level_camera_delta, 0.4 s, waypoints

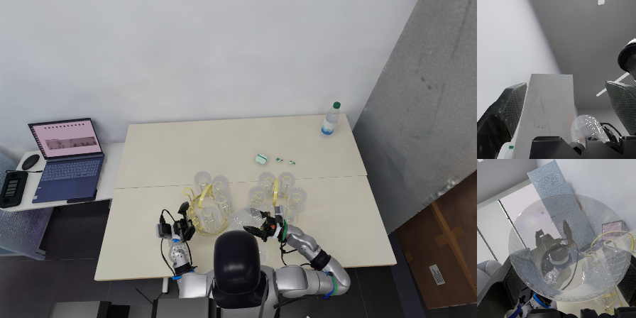R 4 862 329, -92 -33 23, 6 44 90, 75. L -183 832 333, 41 -89 20, 33 -6 -94, 81. Camera 1128, -2 83 55, 100 3 0

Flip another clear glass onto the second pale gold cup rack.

R432446522481494532483 L501500500500500500501
